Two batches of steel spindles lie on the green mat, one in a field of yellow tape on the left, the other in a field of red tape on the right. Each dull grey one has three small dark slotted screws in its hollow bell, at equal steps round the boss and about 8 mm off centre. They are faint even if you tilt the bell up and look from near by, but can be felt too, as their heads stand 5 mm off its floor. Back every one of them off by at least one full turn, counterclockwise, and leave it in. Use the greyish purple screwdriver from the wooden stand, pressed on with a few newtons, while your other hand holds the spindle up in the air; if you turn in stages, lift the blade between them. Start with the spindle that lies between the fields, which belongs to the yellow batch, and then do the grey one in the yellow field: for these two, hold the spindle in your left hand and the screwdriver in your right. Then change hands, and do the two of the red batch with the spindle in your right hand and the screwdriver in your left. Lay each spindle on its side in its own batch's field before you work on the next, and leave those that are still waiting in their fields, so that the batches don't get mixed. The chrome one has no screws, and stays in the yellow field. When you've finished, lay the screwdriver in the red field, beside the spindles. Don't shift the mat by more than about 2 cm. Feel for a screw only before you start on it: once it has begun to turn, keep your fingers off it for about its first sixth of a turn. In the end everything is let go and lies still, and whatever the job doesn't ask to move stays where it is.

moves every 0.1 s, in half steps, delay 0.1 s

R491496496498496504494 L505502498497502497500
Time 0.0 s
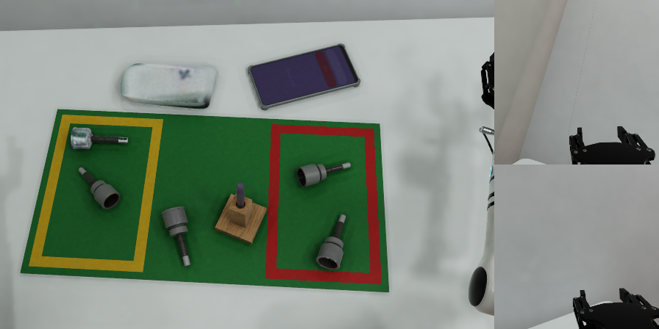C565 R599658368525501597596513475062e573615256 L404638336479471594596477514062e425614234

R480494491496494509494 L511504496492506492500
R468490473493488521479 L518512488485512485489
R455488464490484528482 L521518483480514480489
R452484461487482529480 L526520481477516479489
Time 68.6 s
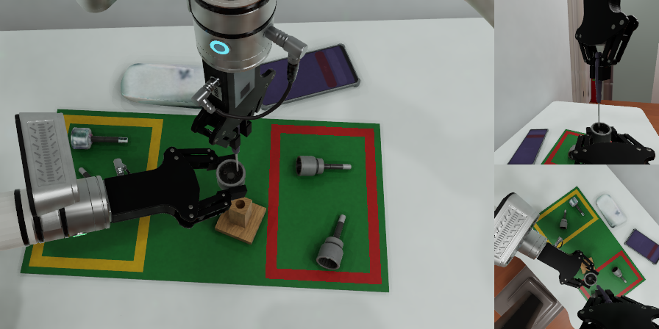C565 R499614317501600500562499579010e547545295 L499640317593525528529502404032e414608242

R542510508499516502491 L458538496504504539490
R560532512499520502491 L454538499507504538490
R566534514500520500491 L457532503507504534490
R570534516500520500491 L462530501504504530490
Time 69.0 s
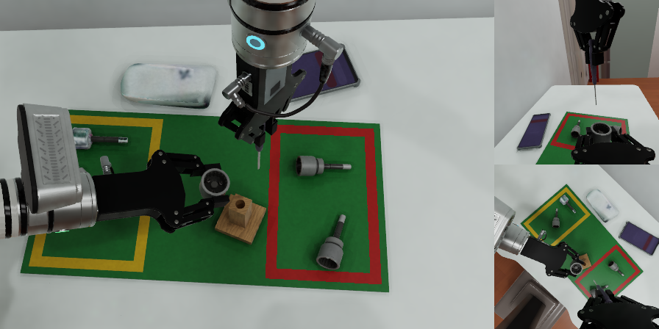C565 R509618318500600499571500571010e555546296 L493644316586543526524510403032e408604243

R546520514502514501491 L471524502504502521490
R548522515503514499491 L470524504504502521490
R556528516503518499491 L467526501504502526490
R572536521501522498491 L463526503505504528490
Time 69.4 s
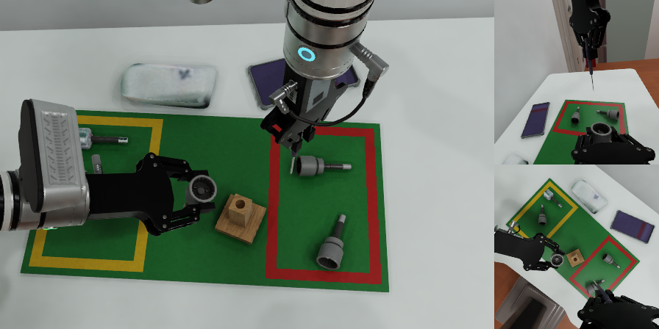C565 R519624320500600499578501563010e565550296 L489647315580555525520515403032e405600245

R549522518503514499491 L472522505504502521490
R545520516503514499491 L463524503503506528490
R550524516502516501491 L454532499503510537490
R542518514503560499491 L446532504505512542490
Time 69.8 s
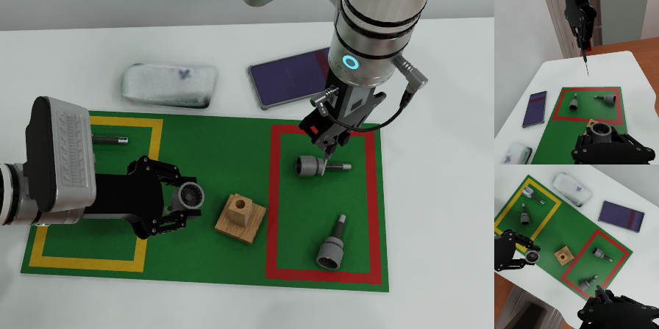C565 R528629322499600499584501554010e572553296 L484651314571568521512519402032e402595249

R520504509503598499491 L444532503505512542490
R503496508503604499491 L446530504505514542490
R504496506501606498491 L446530504503514543490
R504498506501606498491 L447528507501514542490
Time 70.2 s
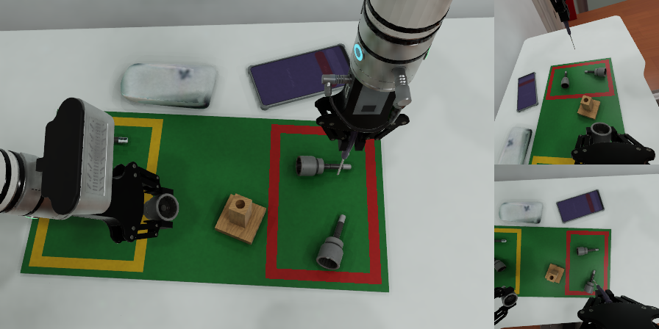C565 R530630322500600499598500479010e575554295 L475656313552584515497520402032e401587257

R502498505501606498491 L446526509502516540490
R501498503501606498491 L446524509502516540490
R501496503501604498491 L447524507500516539490
R501496503502602501491 L448522508499516537490
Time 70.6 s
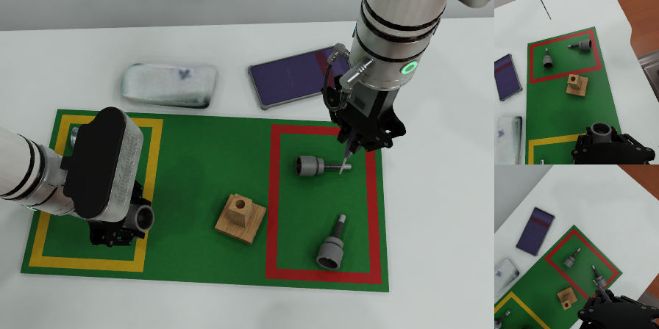C565 R531630323500600500553499415010e574554295 L466661312529595509479515403032e405581266

R499498502502590501491 L455522508498514534490
R499498502500560500491 L467516509500510524490e526480531
R497496501500550500491 L474512510500508520490
R498496499500552500491 L474510510499506517490
